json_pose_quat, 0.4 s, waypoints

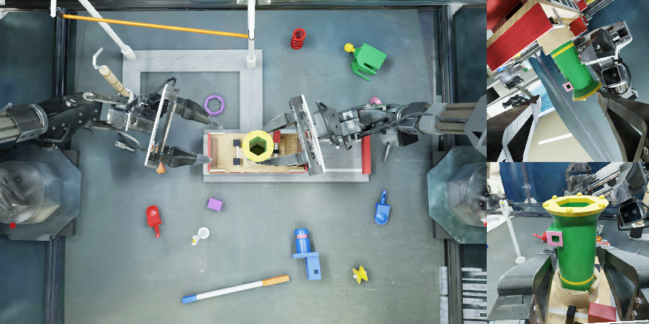R 83 -10 124, -27 96 1, 96 27 -1, 40. L 93 75 150, -22 -94 -26, 83 -32 46, 58. Camera -3 4 857, 8 2 -100, 1 -100 -2
{"right": {"position": [0.083, -0.010, 0.124], "rotation": [0.570, -0.425, -0.559, -0.427], "gripper": 0.040}, "left": {"position": [0.093, 0.075, 0.150], "rotation": [0.485, 0.723, 0.327, -0.368], "gripper": 0.058}}

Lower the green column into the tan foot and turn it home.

{"right": {"rotation": [0.570, -0.424, -0.560, -0.426], "gripper": 0.057}}
